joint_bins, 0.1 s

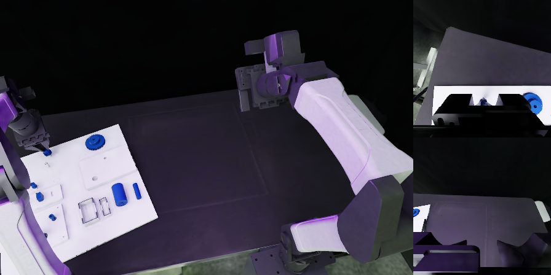R joints 0 72 70 -40 0 0, 336 -249 222, 74 1 -67, 0 -100 -1, 73. L joints 13 127 104 -43 0 0, 477 361 52, 41 10 -91, 22 -98 -1, 12. Camera -131 8 719, 61 -16 -78, -25 -97 0

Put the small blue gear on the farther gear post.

128 128 128 128 128 128 252 128 128 127 128 128 128 0
